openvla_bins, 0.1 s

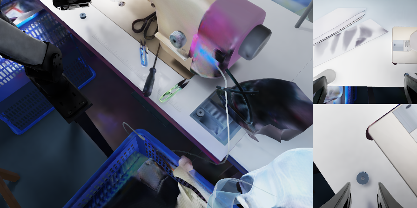R -239 -308 722, -6 -5 100, 99 -15 5, 34. L -349 -583 594, 33 10 94, 73 60 -33, 98. Camera 559, -2 -45 -89

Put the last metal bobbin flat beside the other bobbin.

128 128 128 128 128 128 89 128 128 128 128 128 128 255
